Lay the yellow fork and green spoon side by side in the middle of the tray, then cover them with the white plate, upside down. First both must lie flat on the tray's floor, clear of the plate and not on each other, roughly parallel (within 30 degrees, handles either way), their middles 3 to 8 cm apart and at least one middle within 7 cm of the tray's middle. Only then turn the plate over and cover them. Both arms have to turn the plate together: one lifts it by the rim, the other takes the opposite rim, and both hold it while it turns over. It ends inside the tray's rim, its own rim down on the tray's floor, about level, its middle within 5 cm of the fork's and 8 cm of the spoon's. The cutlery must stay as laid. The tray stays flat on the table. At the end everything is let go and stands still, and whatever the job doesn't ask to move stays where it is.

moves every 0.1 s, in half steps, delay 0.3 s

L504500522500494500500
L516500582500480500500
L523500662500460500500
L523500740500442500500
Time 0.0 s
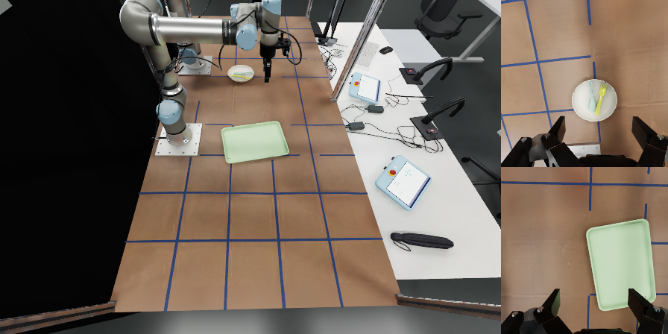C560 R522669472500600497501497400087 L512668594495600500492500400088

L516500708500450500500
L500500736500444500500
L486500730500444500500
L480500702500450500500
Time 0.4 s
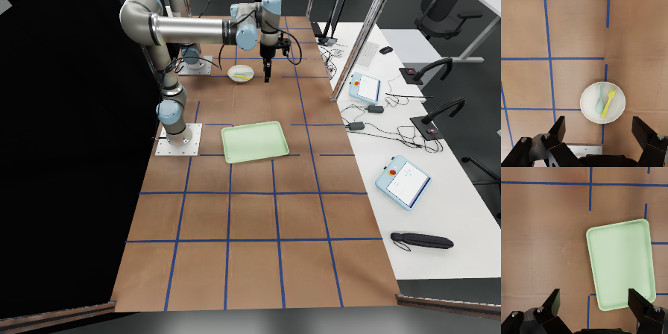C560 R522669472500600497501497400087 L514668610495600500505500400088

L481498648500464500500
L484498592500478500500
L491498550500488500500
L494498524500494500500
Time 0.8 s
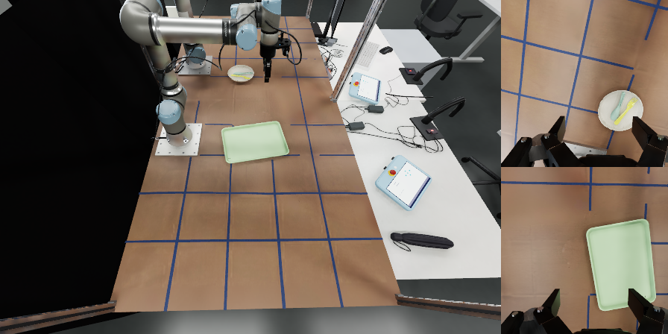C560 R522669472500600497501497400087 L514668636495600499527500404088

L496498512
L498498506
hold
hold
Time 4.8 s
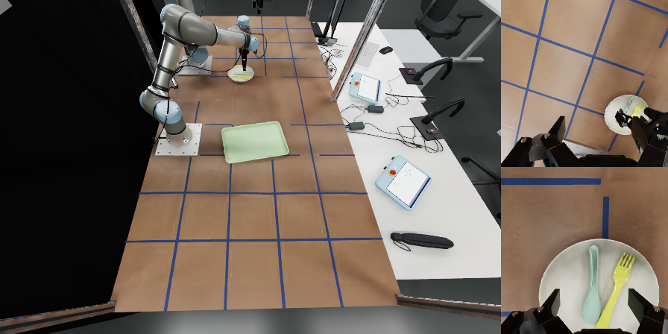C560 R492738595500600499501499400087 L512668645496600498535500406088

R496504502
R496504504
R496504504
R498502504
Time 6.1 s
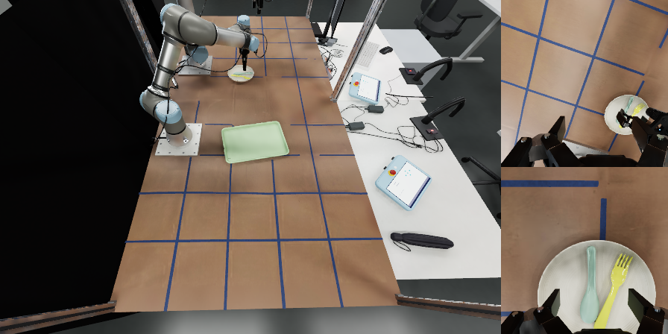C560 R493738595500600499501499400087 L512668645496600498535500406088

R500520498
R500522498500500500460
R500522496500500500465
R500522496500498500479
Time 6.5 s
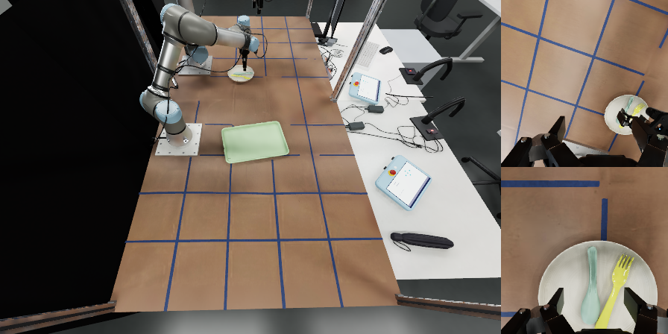C560 R493738595500600500501500400072 L512668645496600498535500406088

R500522496500498500482
R500530496500498500486
R500536498500500502495
R500542498
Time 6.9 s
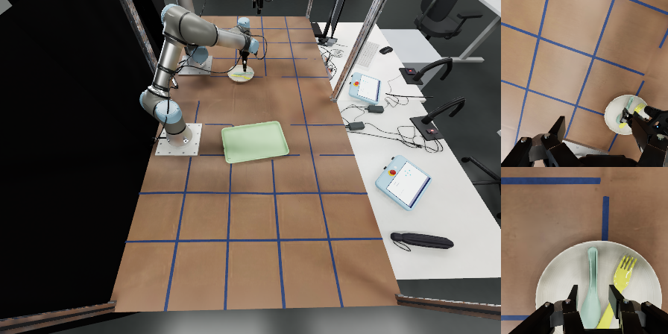C560 R493741595500600500501500400038 L512668645496600498535500406088

R500536498
R500530498
R500526498
R500518498498500500470
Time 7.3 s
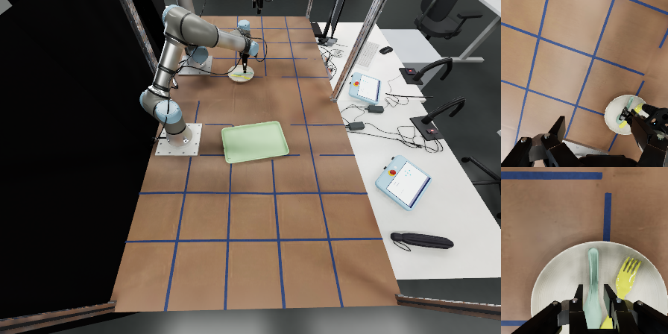C560 R493744595500600500501500400029 L512668645496600498535500406088

R500512498498500500470
R500508498498500500470
R500504498
R500502498500500500479
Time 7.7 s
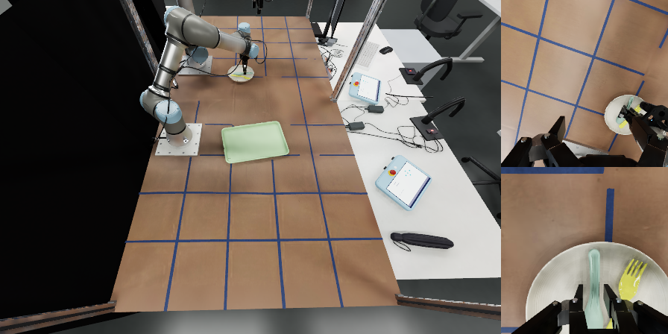C560 R493748595500600500501500400029 L512668645496600498535500406088

R500502498500500500485
R500500498500500500485
R500500498500500500485
hold
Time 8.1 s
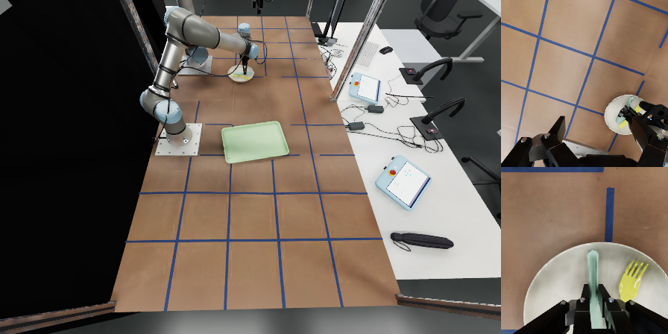C560 R493748595500600500501500400015 L512668645496600498535500406088

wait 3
R500488500
R500476500
R500464500
R500452500
R502446502
R502444502
R502444502
R502456502
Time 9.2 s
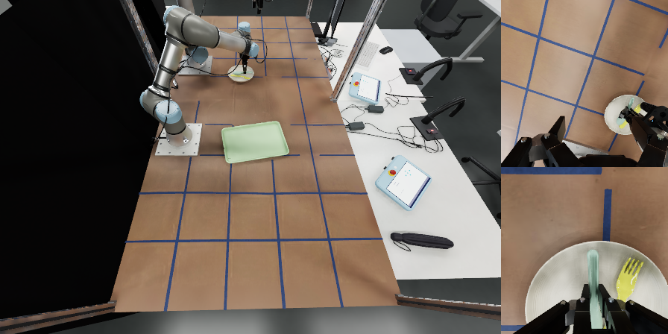C560 R493746594499600499501499400015 L512668645496600498535500406088

R502466502
R502478502
R502484502
R502488502
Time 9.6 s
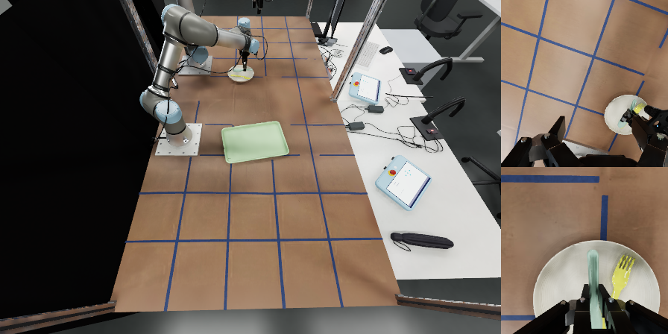C560 R493740594499600499501499400015 L512668645496600498535500406088

R502490502
R502492502
R500496502
hold
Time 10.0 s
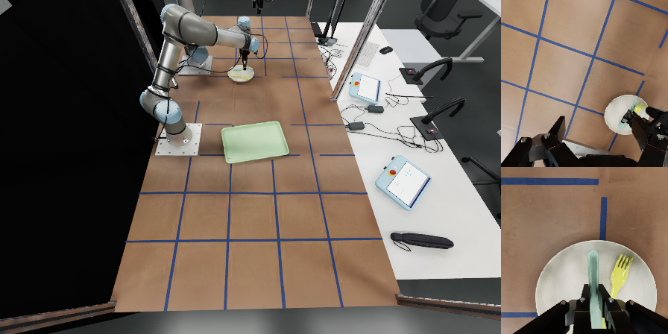C560 R493739594499600500501500400015 L512668645496600498535500406088

hold
hold
hold
R510500488500502500490
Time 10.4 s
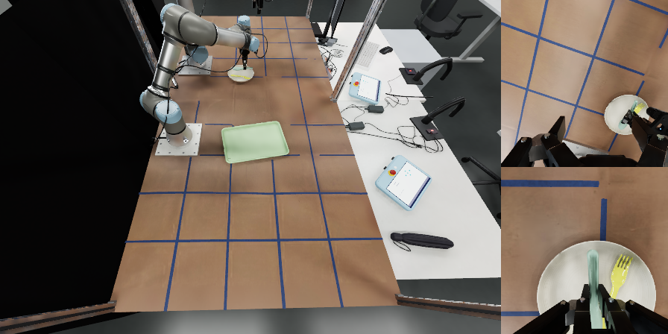C560 R493738595500600500501500400015 L512668645496600498535500406088

R539498455500512500490
R582496404500524500490
R629494338500540500490
R668492267500554500490
R638494299500546500490
R649494247500556500490
R604496308500544500490
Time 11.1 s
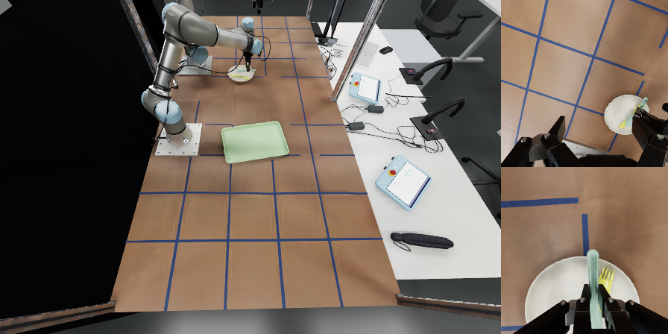C560 R502737585500600500492500400015 L512668645496600498535500406088

R615496246500556500490
R582498300500544500490
R589498230500558502490
R564498289500546502490
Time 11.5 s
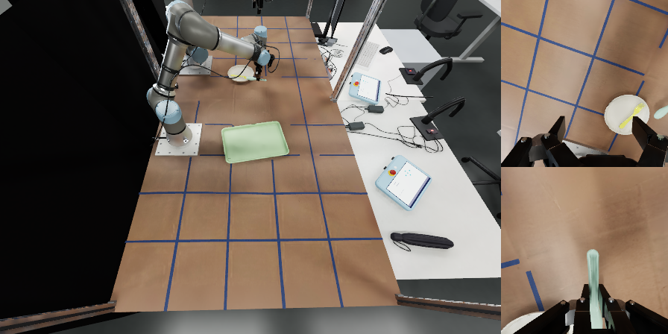C560 R519736558500600500471500404015 L512668645496600498535500406088

R561498221500560502490
R540500283500548500490
R529502219500562500490
R514502286500548500490
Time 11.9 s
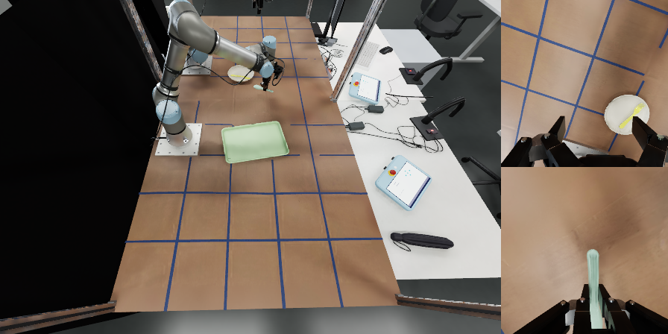C560 R530736530500600500452500412015 L512668645496600498535500406088

R497504230500562500490
R490504294500548500490
R469506249500560500490
R445508225500568500490
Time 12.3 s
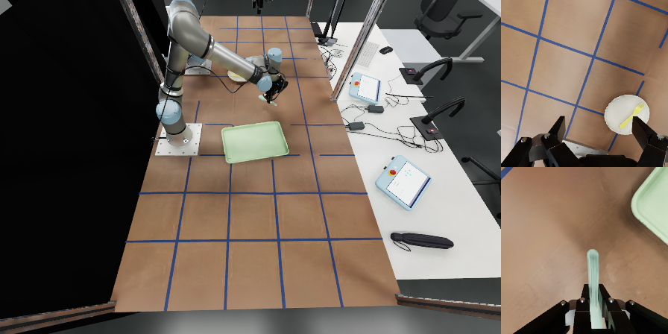C560 R535735500500600500433500426015 L512668645496600498535500406088

R448508277500556500490
R428510269500560500490
R412512284500560500490
R404514296500560502490
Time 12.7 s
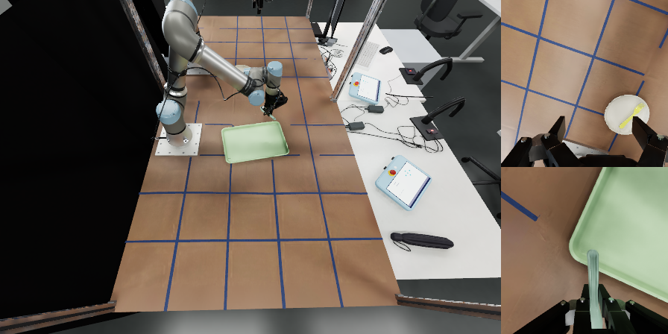C560 R532736470500600500417500444015 L512668645496600498535500406088

R405514324500554502490
R421512367500542502490
R446508415500528500490
R467506451500516500490
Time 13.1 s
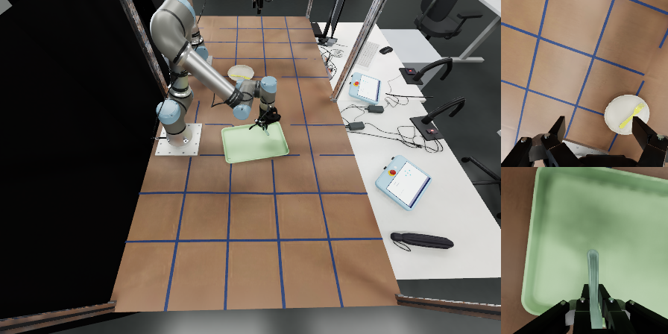C560 R523737444500600500406500466015 L512668645496600498535500406088

R482504474500510500490
R490502488
R494502494
R496502498
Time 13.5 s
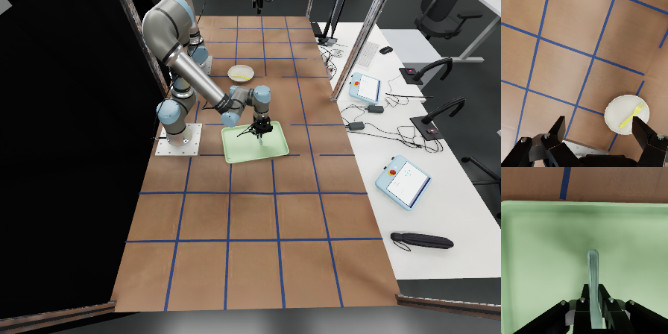C560 R516738431500600500402500480015 L512668645496600498535500406088

hold
hold
hold
hold
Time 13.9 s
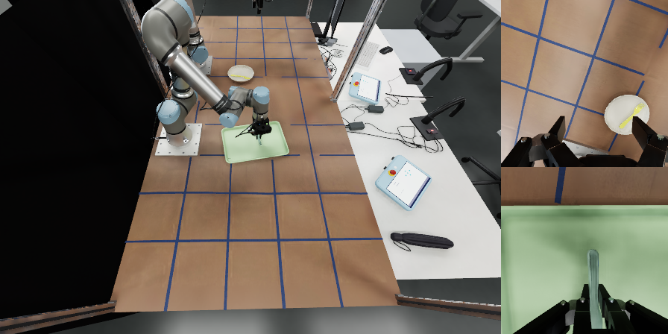C560 R515738430500600500402500482015 L512668645496600498535500406088

hold
R502512500
R502524500
R502536502
R502534502
R500538502
R500540502
R500540502
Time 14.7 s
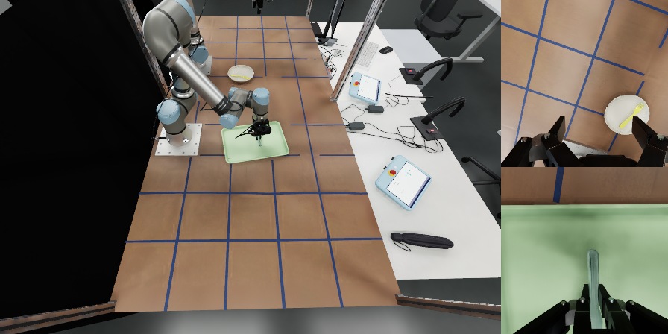C560 R515740430500600500402500482015 L512668645496600498535500406088

R500538500
R500532500
R500524500500500500514
R500516500500500500514
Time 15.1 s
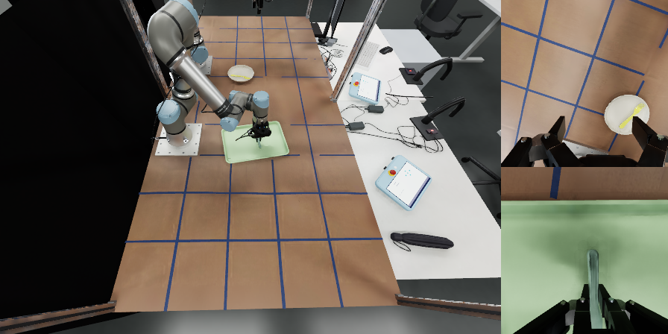C560 R515745430500600500402500482015 L512668645496600498535500406088

R500508500500500500514
R500504502500500500514
R500502502500500500513
hold
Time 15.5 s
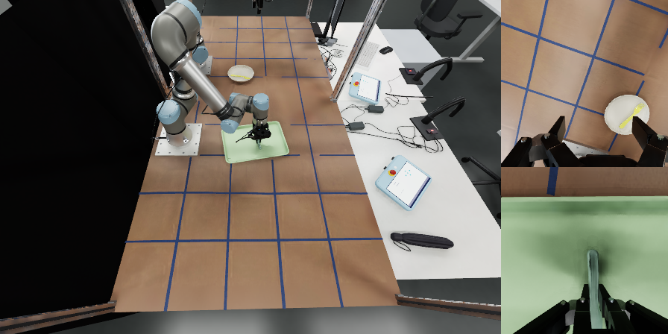C560 R515748430500600500402500482015 L512668645496600498535500406088

hold
hold
hold
hold
